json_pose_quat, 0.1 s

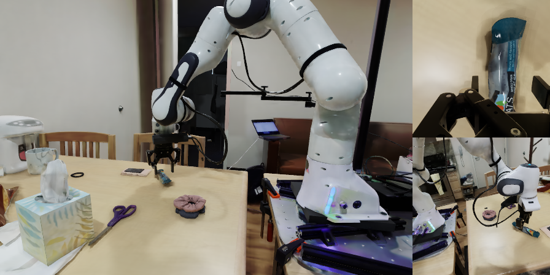R 559 -211 40, -1 1 -100, 84 55 0, 67. Camera 251 629 387, 15 -96 -22, -99 -16 2
{"arm": {"position": [0.559, -0.211, 0.040], "rotation": [0.004, -0.476, -0.879, -0.001], "gripper": 0.067}}

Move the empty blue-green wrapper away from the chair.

{"arm": {"position": [0.562, -0.214, 0.027], "rotation": [0.001, -0.476, -0.879, 0.000], "gripper": 0.068}}
